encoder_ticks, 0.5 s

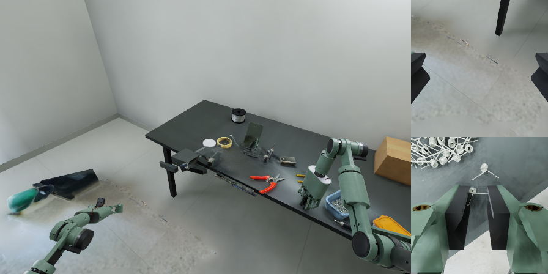R joints 134 -85 -57 -64 -8 106 62, 639 -437 15, 0 0 -100, -97 -23 0, 14. L joints 80 99 -94 -83 11 43 -17, 670 449 -32, 74 0 -67, 0 -100 0, 75. Torso joints 597. Base. Camera 103 1 767, 82 0 -58, 0 -100 0
3567,1081,1395,1323,1955,3258,2749,14,2955,3172,983,1109,2178,2542,1851,75,597,0,0,2048

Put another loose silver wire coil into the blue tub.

3570,1082,1395,1313,1954,3279,2749,11,2955,3172,983,1109,2178,2542,1851,75,597,0,0,2048
